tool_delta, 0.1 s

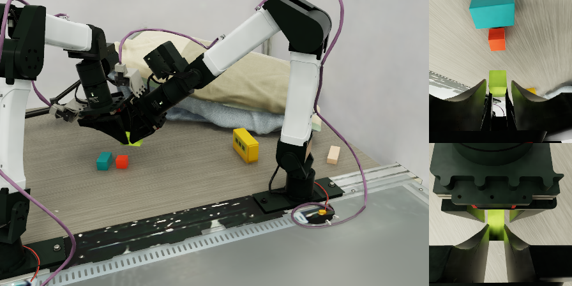R -196 488 950, -79 60 12, 16 1 99, 24. L -221 491 955, 18 98 -3, 16 0 99, 42. Camera 580, 0 47 88, 100 0 0

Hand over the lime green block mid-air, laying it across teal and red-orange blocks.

R500500500500500500488 L500487508507499498492
